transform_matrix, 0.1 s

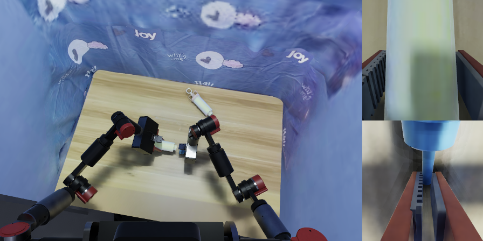R 395 -96 17, 1 2 -100, 99 -14 0, 6. L 419 43 53, -8 -48 -87, -98 18 -1, 44. Camera 62 -34 1238, 37 -1 -93, 1 -100 2
right matrix: 0.136 0.991 0.006 0.395 0.991 -0.136 0.018 -0.096 0.018 0.003 -1.000 0.017; gripper: 0.006
left matrix: -0.157 -0.984 -0.081 0.419 -0.857 0.176 -0.483 0.043 0.490 -0.007 -0.872 0.053; gripper: 0.044

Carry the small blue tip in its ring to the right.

right matrix: 0.135 0.991 0.022 0.389 0.983 -0.137 0.121 -0.101 0.123 0.005 -0.992 0.036; gripper: 0.000
left matrix: -0.158 -0.984 -0.079 0.420 -0.857 0.176 -0.485 0.046 0.491 -0.009 -0.871 0.074; gripper: 0.000
